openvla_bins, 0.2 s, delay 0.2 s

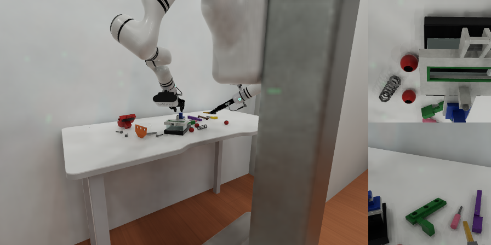R 164 -59 1068, -73 43 53, 50 -19 85, 12. L -29 -66 952, 21 51 84, -96 -3 27, 26. Camera 273, 0 -97 -24

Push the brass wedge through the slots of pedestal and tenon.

121 132 115 128 123 128 0 128 128 128 128 128 128 107
